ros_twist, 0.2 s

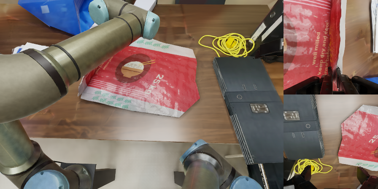R 385 -370 390, 45 4 -89, 1 100 5, 88. L 651 205 174, 8 46 -88, 20 86 47, 9. Camera 79 1 750, 43 3 -90, 3 -100 -2

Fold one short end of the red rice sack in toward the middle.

right_twist: {linear: {x: 0.120, y: 0.015, z: -0.206}, angular: {x: 0.35, y: 0.33, z: 0.07}}
right_gripper: {position: 0.077}
left_twist: {linear: {x: -0.046, y: -0.195, z: -0.162}, angular: {x: 0.73, y: -0.17, z: 0.02}}
left_gripper: {position: 0.000}
